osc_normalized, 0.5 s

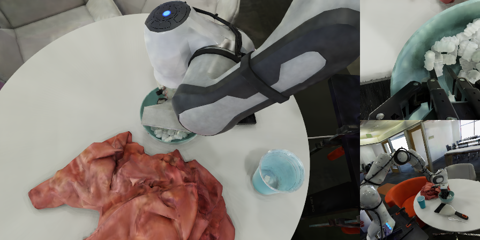R 604 -128 18, -10 2 -99, 99 -14 -10, 19. Camera 599 162 606, 3 -45 -89, -100 -7 0

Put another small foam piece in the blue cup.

[0.000, -0.001, 0.003, 0.003, 0.001, 0.001, 0.99]
